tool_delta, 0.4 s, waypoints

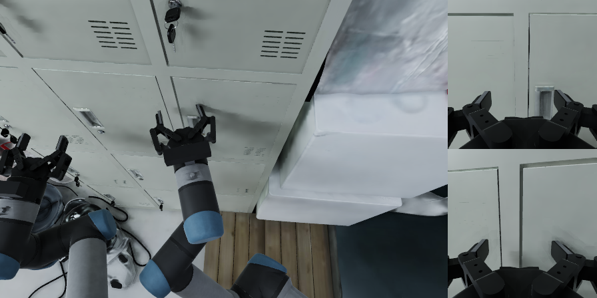R -106 562 355, -24 0 97, 97 1 24, 85. L -426 587 294, 7 1 100, 100 -1 -7, 85. Camera 1120, 0 91 41, 100 0 0

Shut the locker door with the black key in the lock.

R500501468500500500499 L499500500500500500501
